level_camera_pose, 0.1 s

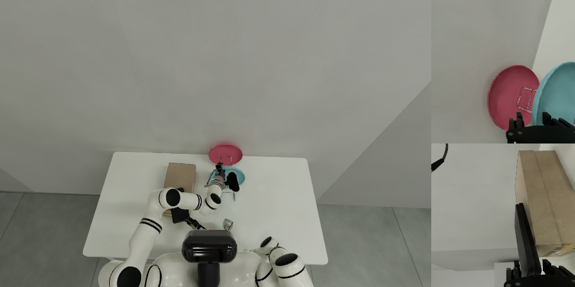R -121 1185 376, -82 0 57, 0 100 0, 41. L 55 1113 615, 17 56 81, 29 75 -59, 37. Camera 1300, 2 82 57, 100 -2 0
R470796344418500557500600500041 L514778404517556581529575441037

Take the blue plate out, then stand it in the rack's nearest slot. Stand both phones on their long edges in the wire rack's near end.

R467796346418500557500600500040 L514779404518557580529575440000
